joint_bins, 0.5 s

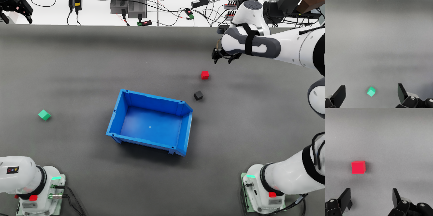R joints 11 17 4 -113 0 129 16, 580 -354 168, -1 2 -100, 2 -100 -2, 73. L joints 7 10 -4 -87 2 94 0, 598 561 404, -6 2 -100, 3 -100 -2, 89. Camera -58 -3 1037, 39 -3 -92, -1 -100 3

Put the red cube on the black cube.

141 167 127 143 123 149 143 210 128 128 128 128 128 128 128 255
